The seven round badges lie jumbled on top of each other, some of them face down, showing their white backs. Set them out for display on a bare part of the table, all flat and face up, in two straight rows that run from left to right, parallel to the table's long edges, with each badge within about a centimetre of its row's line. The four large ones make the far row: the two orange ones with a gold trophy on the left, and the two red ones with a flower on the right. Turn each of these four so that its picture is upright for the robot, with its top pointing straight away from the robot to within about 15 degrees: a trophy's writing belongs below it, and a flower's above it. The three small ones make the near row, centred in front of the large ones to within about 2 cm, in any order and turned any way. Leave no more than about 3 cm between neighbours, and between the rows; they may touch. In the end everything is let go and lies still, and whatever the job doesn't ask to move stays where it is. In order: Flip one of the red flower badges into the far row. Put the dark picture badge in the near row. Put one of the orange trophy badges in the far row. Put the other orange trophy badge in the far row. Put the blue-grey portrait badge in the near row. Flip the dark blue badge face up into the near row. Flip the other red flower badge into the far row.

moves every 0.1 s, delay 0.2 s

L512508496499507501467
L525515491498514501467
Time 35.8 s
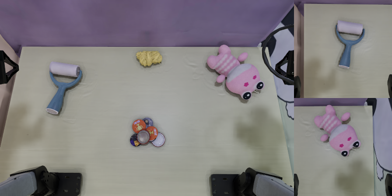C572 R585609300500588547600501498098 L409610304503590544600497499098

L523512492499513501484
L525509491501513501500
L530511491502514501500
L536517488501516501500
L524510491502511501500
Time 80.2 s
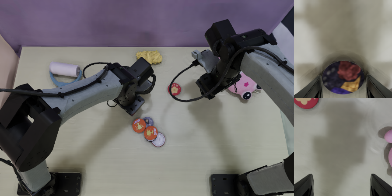C572 R549658305500600499584500554064 L481685300501600500575499434055

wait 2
L501492502502500499500
L503486503504500497500
L505478505506500496500
L506471506507500494500
L509467502508508493500
L511469497508515493500
L513473488507521493500
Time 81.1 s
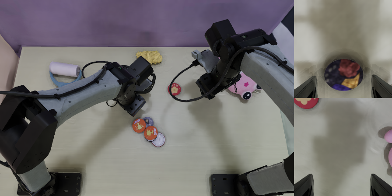C572 R549658305500600499584500554064 L482682301503600503575500434061

L516477482507524494500
L519480477507526494500
L519481476507526493500
L517484477508526493500
L516486477508526494500
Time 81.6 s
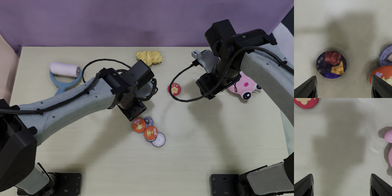C572 R549658305500600499584500554064 L485676296509599509558502418061

L515488477508526494500
L514490479507524495500
L511490484506519495500
L510491487506517495500
L509492488506516495500
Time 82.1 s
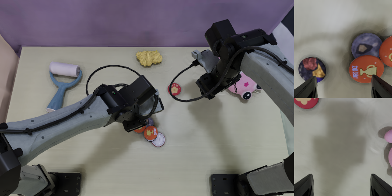C572 R549658305500600499584500554064 L489675289517598513532507405061

L509492487505517495500
L508492489504514496500
L508493490505514496500
L509494490506516495500
L508495490506517495500
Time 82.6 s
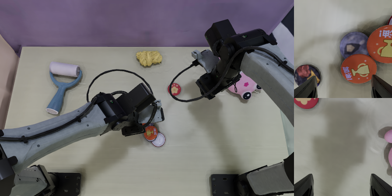C572 R549658305500600499584500554064 L490676286521597515516512402061

L506494492504513496500
L506492493503509496500
L507490494502506496500
L508489495501505496500
L508489495501504496500
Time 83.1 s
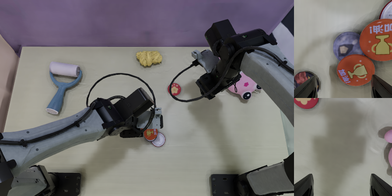C572 R549658305500600499584500554064 L490677284524596517503516401061

L508490495501503496500
L507491496500502496500
L505495497500501497500
L503498499
hold
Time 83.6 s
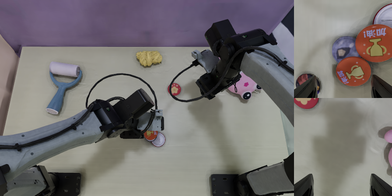C572 R549658305500600499584500554064 L491675283527595517501517402061

hold
hold
L499505499499500501506
L499510498498500502506
L498514497497500503500
L496518496496500504500
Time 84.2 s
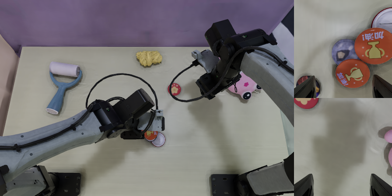C572 R549658305500600499584500554064 L492675283529594517501517402065

L494522496496500505500
L494523496496500506500
L494521496496500506500
L494519496496500506500
L494518497496500505500
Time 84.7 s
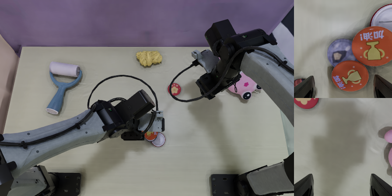C572 R549658305500600499584500554064 L492678283527595515500515401067

L494518497496500505500
L494518497496500505500
L495515497497500505500
L495513498498500504500
L496511499498500504500
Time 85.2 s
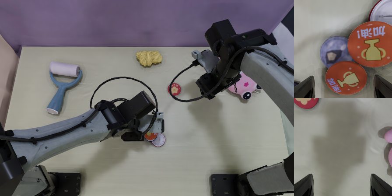C572 R549658305500600499584500554064 L491681282524596512499513401067

L496510498498500504500
L496510499498500504500
L496510499498500503500
L497507499
L498503500
L498502500
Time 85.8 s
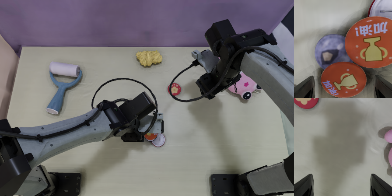C572 R549658305500600499584500554064 L490683281522597511499511401067

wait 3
L499500501500499500495
L499500500500499500495
L499500500500500501490
L499500500500500500490
L500500501500500500490
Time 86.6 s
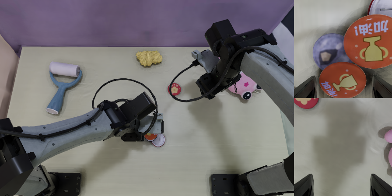C572 R549658305500600499584500554064 L490684281521597510499511401061

L500500500500500500490
L500500500500500500490
L500500500500500500491
L500500500500500500495
L500500500500500500495
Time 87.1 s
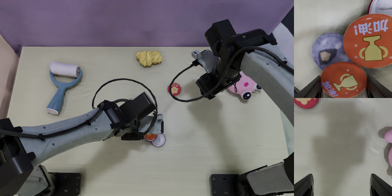C572 R549658305500600499584500554064 L490684281521597510499511401049

L502493502502500498495
L504486503503500496505
L507473505506500493500
L510460507508500489500
L508464506507499490500
L505477504505499494500
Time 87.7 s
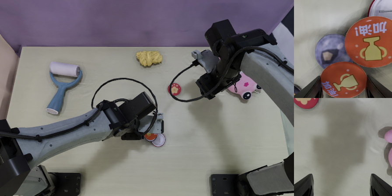C572 R549658305500600499584500554064 L491681282524596512499512401049

L502489502502500497500
L501492502
L501492502
L502492501
L502492501
L501494501
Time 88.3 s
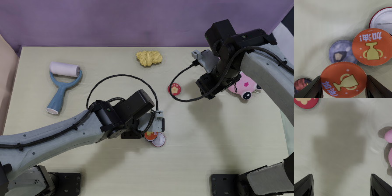C572 R549658305500600499584500554064 L492676283529594515500516401049

L501496501
hold
hold
hold
L500497502498492499500
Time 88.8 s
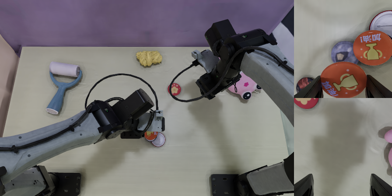C572 R549658305500600499584500554064 L493674283530594516500517401049

L499495504495485499500
L499492508493478498500
L502488513493475496500
L502488518493473496500
L500491518492472496500
L499494518492472496500
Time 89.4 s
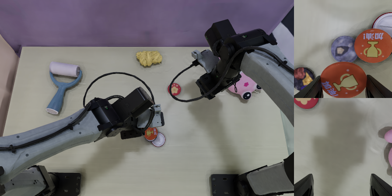C572 R549658305500600499584500554064 L491673283527595515517510402049

L498498518491471497500
L497500519491471498500
L497501520491472498500
L496502521491472498500
L496503521491472497500
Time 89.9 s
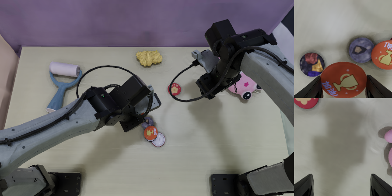C572 R549658305500600499584500554064 L489670289524596515549501413049

L496504520492472498500
L495504519492472498500
L495504519492472498500
L495505520492471498500
L495505520492471498500
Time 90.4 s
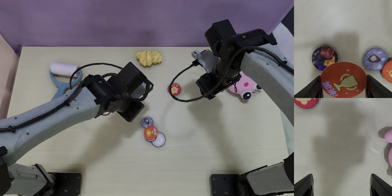C572 R549658305500600499584500554064 L485669295521597513574493433049

L495506519492471499500
L495506518493471499500
L495507518493471499500
L494507518493471499500
L494507519493471499500
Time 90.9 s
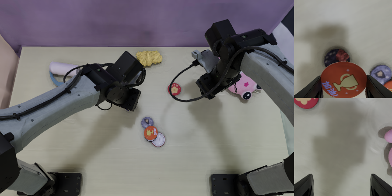C572 R549658305500600499584500554064 L483670301518598512592487463049

L494508518494471499500
L495508517494471499500
L494508516494471500500
L494508516494470500500
L494509516494470500500
